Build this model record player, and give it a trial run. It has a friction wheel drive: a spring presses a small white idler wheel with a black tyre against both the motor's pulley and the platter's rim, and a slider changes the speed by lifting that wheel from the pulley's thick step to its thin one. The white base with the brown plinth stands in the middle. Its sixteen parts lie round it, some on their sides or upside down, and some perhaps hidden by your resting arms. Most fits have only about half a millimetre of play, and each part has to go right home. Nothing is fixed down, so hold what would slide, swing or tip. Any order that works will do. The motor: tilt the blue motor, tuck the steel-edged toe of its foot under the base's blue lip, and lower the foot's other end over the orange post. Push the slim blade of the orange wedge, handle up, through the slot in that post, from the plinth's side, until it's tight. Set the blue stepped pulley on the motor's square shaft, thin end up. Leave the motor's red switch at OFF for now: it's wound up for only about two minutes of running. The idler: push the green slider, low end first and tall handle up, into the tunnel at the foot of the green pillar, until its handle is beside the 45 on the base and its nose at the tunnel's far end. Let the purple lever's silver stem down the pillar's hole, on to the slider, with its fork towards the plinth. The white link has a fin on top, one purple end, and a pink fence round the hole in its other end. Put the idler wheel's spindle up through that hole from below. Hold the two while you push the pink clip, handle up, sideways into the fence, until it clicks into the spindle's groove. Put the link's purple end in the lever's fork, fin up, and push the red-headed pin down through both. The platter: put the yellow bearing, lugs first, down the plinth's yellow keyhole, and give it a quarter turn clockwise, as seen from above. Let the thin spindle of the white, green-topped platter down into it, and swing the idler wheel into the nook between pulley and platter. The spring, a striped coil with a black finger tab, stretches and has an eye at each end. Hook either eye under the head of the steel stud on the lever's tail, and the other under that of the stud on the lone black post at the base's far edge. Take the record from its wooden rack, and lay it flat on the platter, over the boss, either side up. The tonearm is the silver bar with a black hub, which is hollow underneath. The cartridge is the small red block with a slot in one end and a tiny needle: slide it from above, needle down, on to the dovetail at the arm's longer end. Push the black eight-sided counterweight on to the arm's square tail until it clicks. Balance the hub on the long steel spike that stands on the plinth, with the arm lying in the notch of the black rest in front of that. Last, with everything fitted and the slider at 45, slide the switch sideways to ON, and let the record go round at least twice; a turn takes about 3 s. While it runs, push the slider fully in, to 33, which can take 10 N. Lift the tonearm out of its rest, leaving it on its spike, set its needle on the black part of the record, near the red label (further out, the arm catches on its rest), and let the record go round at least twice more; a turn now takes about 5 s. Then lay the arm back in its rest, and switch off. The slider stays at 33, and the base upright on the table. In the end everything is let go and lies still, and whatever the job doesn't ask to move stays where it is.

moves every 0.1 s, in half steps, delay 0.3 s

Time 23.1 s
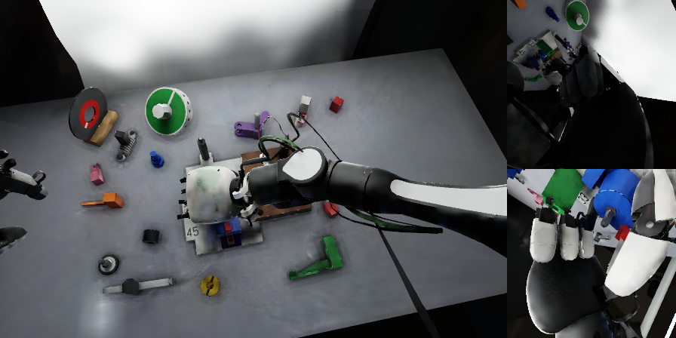C565 R488652300497595469600500491054 L421612286566574490542474587043

hold
hold
hold
hold
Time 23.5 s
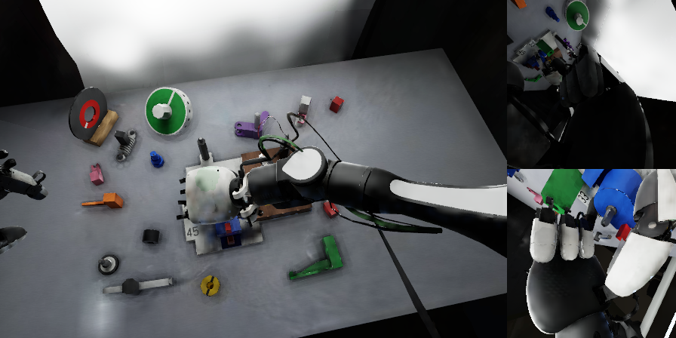C565 R487652299497595468600501493057 L421612286566574490542474587043

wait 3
R500484502 L506502515498496502500
R500466502 L512502530495490503500
R497442504 L516500553497482504500
R497422508 L518502566497478506500
R504416511508506503500 L520518566497476506494
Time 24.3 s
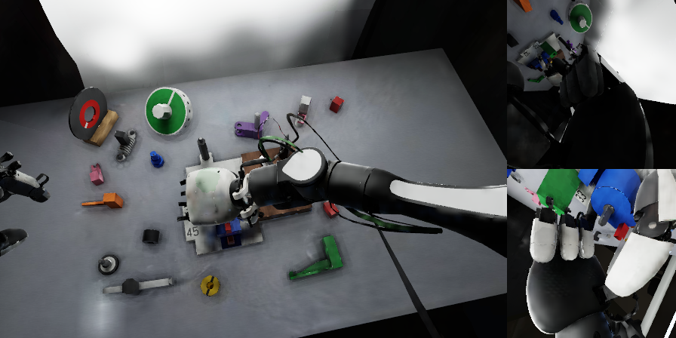C565 R488652298497594466600500493058 L421613285565575488543477587043

R514416512511514506500 L523530562495474503494
R519420511511516506500 L523540546491478505500
R534428513511516506495 L521546534491482505500
R546432517511516506495 L521548523493484505500
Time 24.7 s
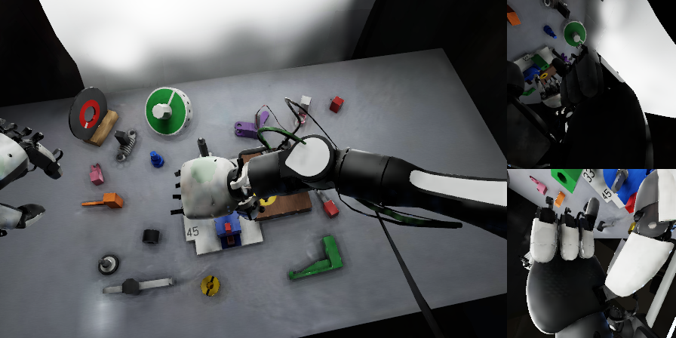C565 R488639297496594465600500490058 L423616296561579495530483594040

R556438517510518503500 L516554515491484507500
R564446520512518504495 L515550506489488504500
R570454519511518506495 L514546504491490503500
R575460515507518505500 L507542505493490503500
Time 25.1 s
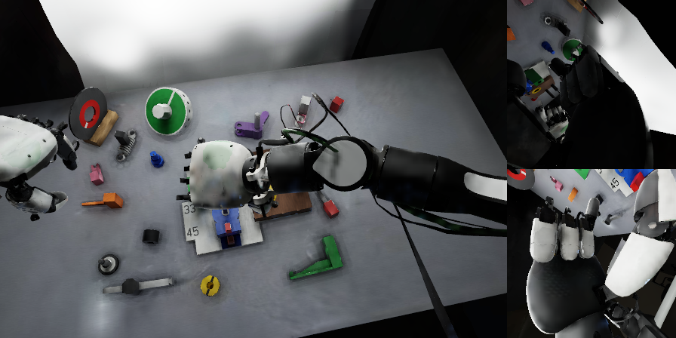C565 R494627298491595470598503480058 L425624303558582501516487598038

R580468516508520503494 L506542501493490505500
R582474517510520503495 L508542501493490505500
R582478517507520505500 L508538501493490503500
R583482513505520505495 L508544501493490503500
